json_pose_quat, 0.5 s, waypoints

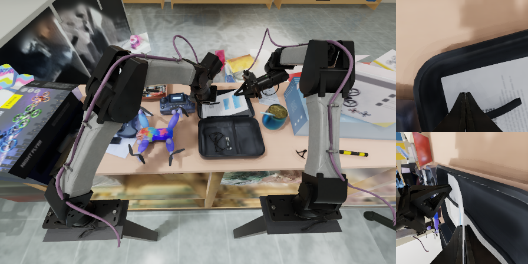R 448 -189 48, -7 87 -48, 1 -48 -88, 2. L 442 -58 19, 42 -21 -88, -22 -97 13, 0. Camera -87 -1 558, 56 -2 -83, -3 -100 1
{"right": {"position": [0.448, -0.189, 0.048], "rotation": [0.509, -0.860, -0.020, 0.026], "gripper": 0.002}, "left": {"position": [0.442, -0.058, 0.019], "rotation": [0.087, 0.966, -0.091, 0.224], "gripper": 0.000}}

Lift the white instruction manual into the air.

{"right": {"position": [0.449, -0.190, 0.053], "rotation": [0.514, -0.857, -0.016, 0.023], "gripper": 0.000}, "left": {"position": [0.438, -0.055, 0.017], "rotation": [0.081, 0.970, -0.093, 0.210]}}
